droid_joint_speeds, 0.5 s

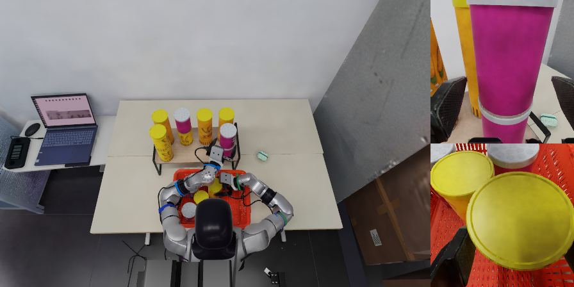R joints -49 -55 41 -16 44 32 46, 261 -10 100, 3 83 -56, 100 -4 -1, 67. L joints -74 27 -40 -14 -75 32 51, 389 -54 287, 90 -44 0, -44 -90 0, 81. Camera -129 11 1174, 50 -2 -86, -3 -100 1

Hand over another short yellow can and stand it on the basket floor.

[0.01, 0.11, 0.07, 0.05, -0.07, -0.03, -0.07, 0.00, -0.09, -0.10, -0.04, 0.26, 0.11, -0.06, -0.09, 0.34]
